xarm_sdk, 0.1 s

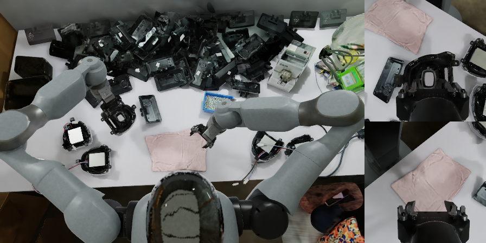R 319 -71 119, -5 35 -93, 69 69 22, 72. L 445 270 145, -22 -15 -96, -58 82 0, 45. Camera 0 0 1283, 34 -1 -94, -4 -100 -1
right.set_servo_cartesian([319.5, -70.7, 118.7, 166.6, -16.2, 138.9])
right.set_gripper_position(601)
left.set_servo_cartesian([444.8, 269.7, 145.4, 179.8, -15.2, -144.8])
left.set_gripper_position(375)

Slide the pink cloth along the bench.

right.set_servo_cartesian([315.3, -35.7, 112.9, 164.6, -13.5, 147.9])
right.set_gripper_position(542)
left.set_gripper_position(0)
